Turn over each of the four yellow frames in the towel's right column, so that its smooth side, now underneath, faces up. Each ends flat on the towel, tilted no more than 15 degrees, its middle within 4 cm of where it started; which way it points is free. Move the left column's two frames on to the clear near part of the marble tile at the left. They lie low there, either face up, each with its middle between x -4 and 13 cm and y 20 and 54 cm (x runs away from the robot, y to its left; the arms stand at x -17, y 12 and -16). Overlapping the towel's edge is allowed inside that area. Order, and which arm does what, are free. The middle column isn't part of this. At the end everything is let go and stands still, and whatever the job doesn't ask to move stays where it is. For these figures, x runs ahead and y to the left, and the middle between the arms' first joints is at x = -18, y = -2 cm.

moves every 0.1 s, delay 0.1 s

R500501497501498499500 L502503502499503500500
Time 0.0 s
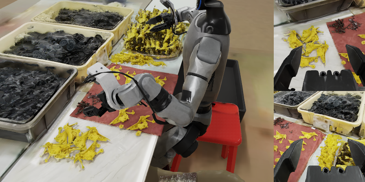C536 R511622539405528484484504599084e579629519 L467631411436560548556493583084e529623393

R499502495501497498500 L504506504498505499500
R498504487502493496500 L510512511496512498500
R497505481504489495500 L514518515494517497500
R497508475505487493500 L518524519493520497460
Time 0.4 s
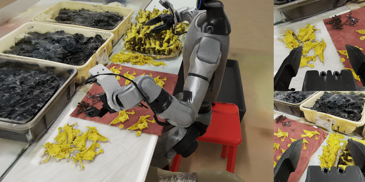C536 R511623536407531480480504598084e579629519 L470634413442563552562493578084e531624392

R496509472505486493500 L520526521492521498460
R497506480504491495500 L513517515495515499460e509498494
R497507480504491495500 L513516516495516500479e508496493
R497508477504489494500 L515521519495518499492
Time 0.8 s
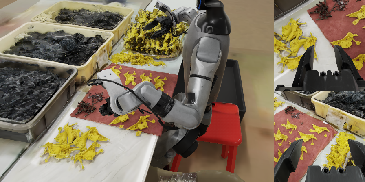C536 R510626528413539469466501594084e580628521 L476642418456569558577497563035e534625391

R498506482504492495500 L512518514496513499500
R498505483503492496500 L511517512495513499500
R497505483503492496500 L511519511495513498500
R497505482504491496500 L511520511495513498500
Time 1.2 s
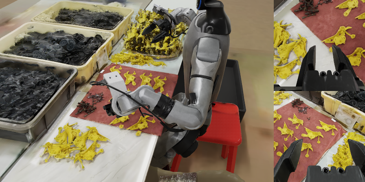C536 R509629521420546461457500590084e579627522 L481649424468572561587498549031e536624390

R498503489503495497500 L507513506496508499500
R498502491502495498500 L505511504497508499500e500495496
R497502492502495498500 L505512503497508499500e498494496
R497502492503495498500 L505512505498508499500
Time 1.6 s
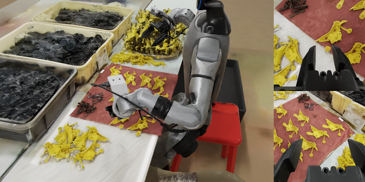C536 R509630516425550456449500586084e578626523 L484654426477576560592498538031e536624390

R498502493502496498500 L503508505498507500500
R499501494502497498500 L502506503498506500500
R498500496502497499500 L501505502498505500500
R498500496502497499500 L500505501498505500500
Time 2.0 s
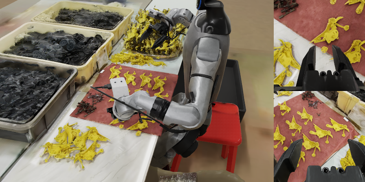C536 R508631513429553453445501583084e577625525 L485658428483578561595497531031e535623390

R498500496502497499500 L499506501498505501500
R498500497502498499500 L499506500498505501500
R498499499 L499503500499503501500e498496498
R498499500 Le498495497
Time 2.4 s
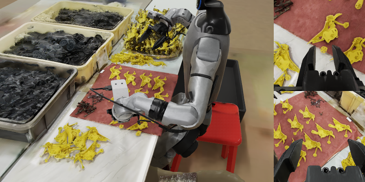C536 R508632512432554451442501582084e576625525 L486660428487579559597497525031e534623390

R499498501 L499498501
R499498501 L498497501
R498498502 L497497500
R498498502 L497497500
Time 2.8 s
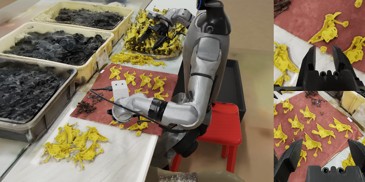C536 R508632511432555451442501581084e576625526 L486661428488579559597497524031e534622390

R499498502 L498497500
L498498500
hold
hold
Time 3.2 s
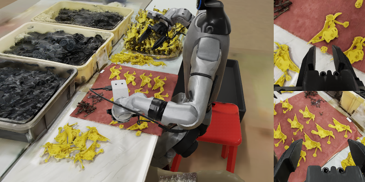C536 R508632512432555451442500581084e576625526 L486660428487579560597498524031e534622390

hold
hold
L501507498
L502513497
L502516497
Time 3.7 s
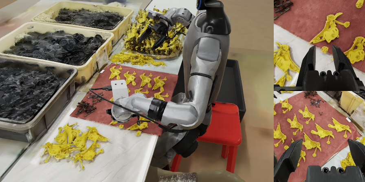C536 R508632512432555452442500582084e576625526 L485661428487579560597498524031e534622390

L502515498
L503511499
L503510499
L503511500
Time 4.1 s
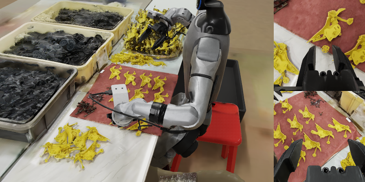C536 R508632512432555452442500582084e576625526 L485664427486578560597498525031e535624390

L503513500
L503513500
L503512499
L503508500
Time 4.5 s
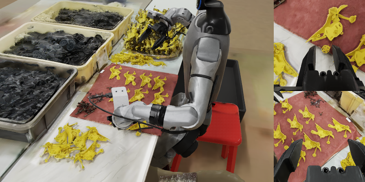C536 R508632512432555452442500582084e576625526 L485667427486578560597498525031e535624391

L503506500
L503504500
L503504500
L503504501
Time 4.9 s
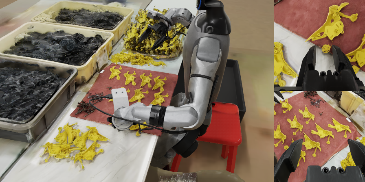C536 R508632512432555452442500582084e576625526 L485668427486579560597498525031e535625391

L503504500
L503503500
L502502500
hold
hold
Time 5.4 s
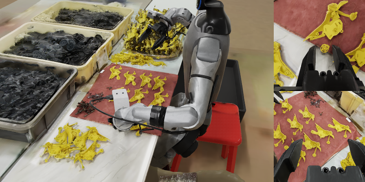C536 R508632512432555452442500582084e576625526 L486669427487579560597498525031e535625391

hold
L500502501499500500493
L500504501500500500493
L500504500499500500490
L500504499499499500493
L500504498499499499492
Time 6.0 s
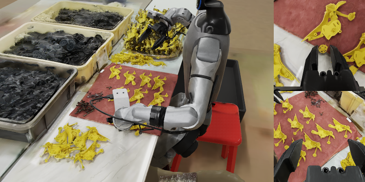C536 R508632512432555452442500582084e576625526 L486669428487579560597498523021e535625392

L500504498499499499494
L500504497499499499482
L501504497499498499483
L501503497499498499484
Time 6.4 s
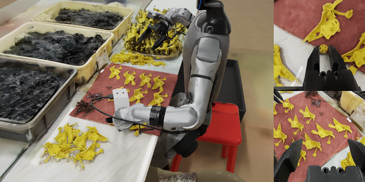C536 R508632512432555452442500582084e576625526 L486669428487578561597499523017e535625392

L501503497499498499484
L501503498499499499484
L501500498
L501497498
R499501499501499499500 L501492496499496499490
R499502499501498499500 L501487495499495499490
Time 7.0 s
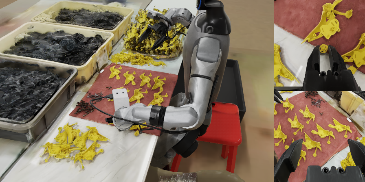C536 R508632512432555452442500582084e576625526 L486669427486579560597498525016e536625391

R498504497502496498500 L500478485500490500490
R497506497503495498500 L498471477502486502490
R498505497503496498500 L497475481502489502490
R498506496502496498500 L495478478502490503490
